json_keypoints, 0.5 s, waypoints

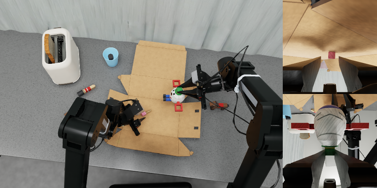R 389 -107 230, 0 94 -35, -100 0 1, 18. L 357 39 24, 35 -73 -59, 89 46 -4, 36. Camera 60 52 956, 40 -2 -92, -2 -100 1
{"right": {"points": [389.1, -218.9, 272.0, 408.2, -106.7, 229.4, 370.4, -106.5, 229.7]}, "left": {"points": [315.8, 125.6, 94.7, 382.3, 51.3, 22.4, 332.7, 25.8, 24.6]}}

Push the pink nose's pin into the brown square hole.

{"right": {"points": [389.3, -218.9, 272.2, 399.4, -106.7, 229.5, 379.4, -106.7, 229.5]}, "left": {"points": [320.8, 117.1, 87.4, 373.1, 35.5, 15.9, 355.4, 26.2, 16.5]}}
